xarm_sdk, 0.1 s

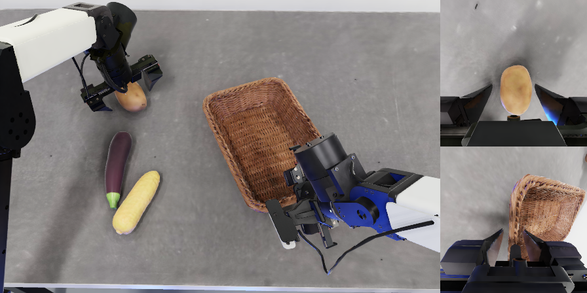R 265 -149 39, 47 19 -86, 78 35 51, 42. L 505 207 21, 22 1 -98, 57 -81 12, 91. Camera -33 -22 617, 57 2 -82, 4 -100 0
right.set_servo_cartesian([265.4, -149.3, 39.2, 149.2, 0.9, 113.6])
right.set_gripper_position(391)
left.set_servo_cartesian([504.8, 207.1, 21.2, 173.0, -10.4, 36.1])
left.set_gripper_position(846)

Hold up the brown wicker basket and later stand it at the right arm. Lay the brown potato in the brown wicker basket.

right.set_servo_cartesian([265.4, -149.3, 38.9, 149.1, 0.8, 113.6])
right.set_gripper_position(385)
left.set_servo_cartesian([504.8, 206.8, 21.0, 172.9, -10.4, 36.0])
